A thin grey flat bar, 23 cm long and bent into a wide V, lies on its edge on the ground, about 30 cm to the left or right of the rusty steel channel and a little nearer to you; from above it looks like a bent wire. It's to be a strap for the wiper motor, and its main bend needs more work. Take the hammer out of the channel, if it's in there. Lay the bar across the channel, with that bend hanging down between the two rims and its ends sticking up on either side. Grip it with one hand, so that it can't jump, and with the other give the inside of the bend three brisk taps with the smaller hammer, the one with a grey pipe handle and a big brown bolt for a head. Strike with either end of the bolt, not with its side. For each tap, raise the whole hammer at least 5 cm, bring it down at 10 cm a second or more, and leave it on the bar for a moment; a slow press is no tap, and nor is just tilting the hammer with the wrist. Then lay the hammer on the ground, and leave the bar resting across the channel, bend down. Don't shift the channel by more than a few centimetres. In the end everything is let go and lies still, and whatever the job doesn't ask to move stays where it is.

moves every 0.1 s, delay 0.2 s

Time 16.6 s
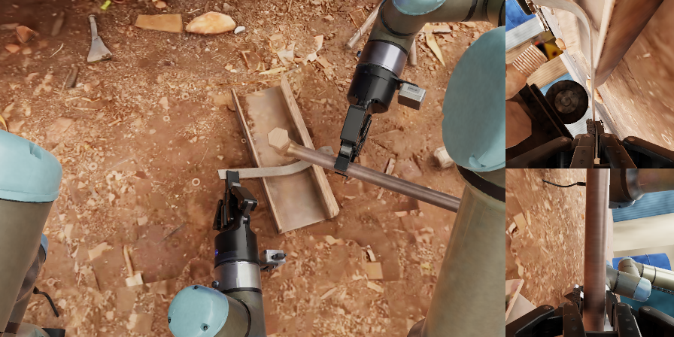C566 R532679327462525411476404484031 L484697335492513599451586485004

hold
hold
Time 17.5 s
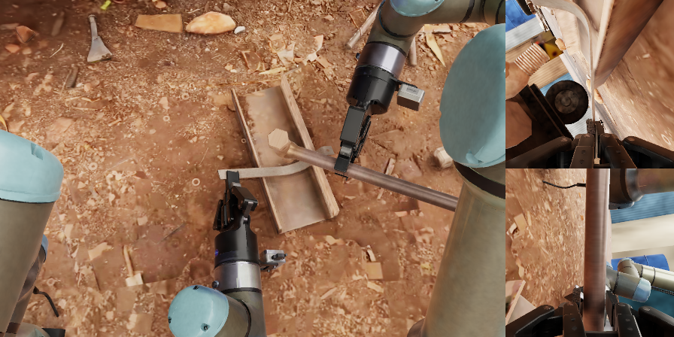C566 R534686328462522410477404486031 L484697335492513599450586485004

R505516500
R500501500500501500466
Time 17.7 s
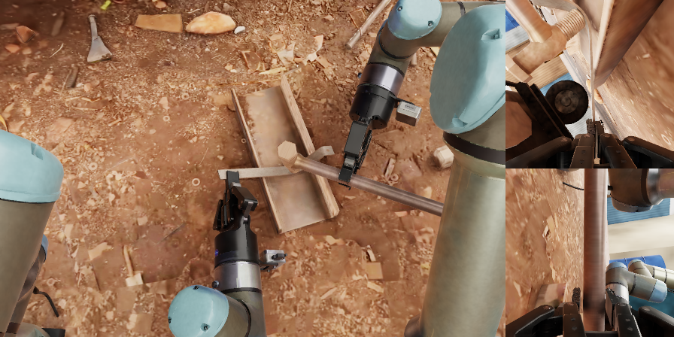C566 R537697329462519410478403489032 L484697335492513599450586485004

R500500501500500499466
R500500501500500499466
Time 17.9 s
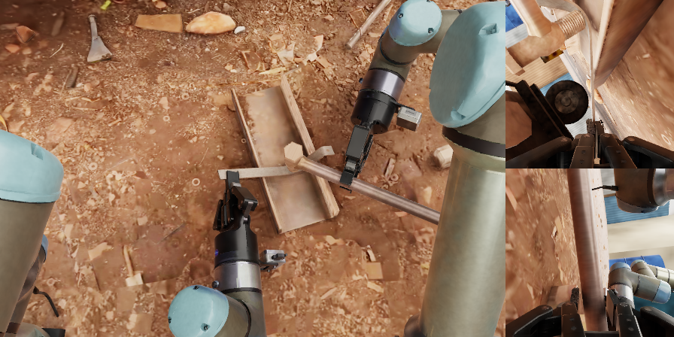C566 R537699329461519410478403489033 L484697335492513599450586485004

hold
hold
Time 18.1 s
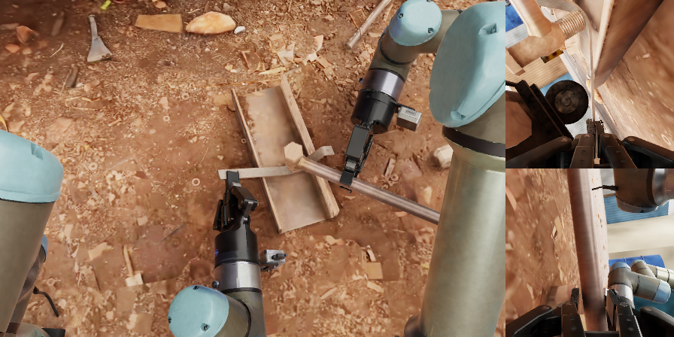C566 R537699329461519410478403489033 L484697335492513599450586485004

hold
R500499500
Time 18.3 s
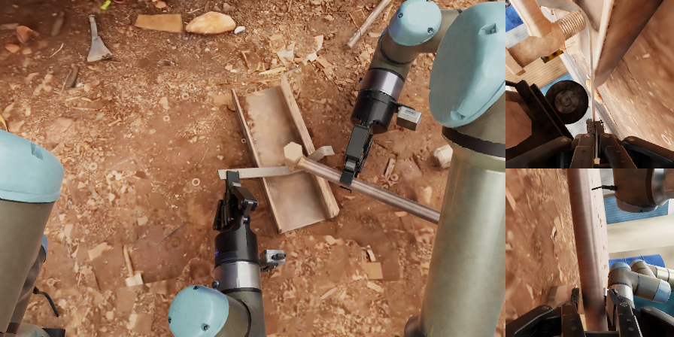C566 R537699329461519410478403489033 L484697335492513599450586485004

R500497500
R494478498
R489459496
R485443494
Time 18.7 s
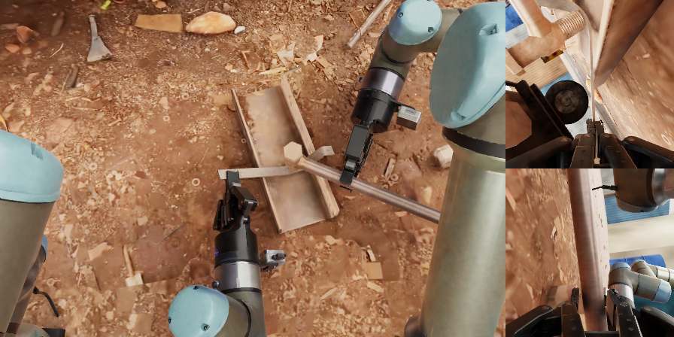C566 R537697329462519410478403489032 L484697335492513599450586485004

R485442495500500501468
R490462496500500500468
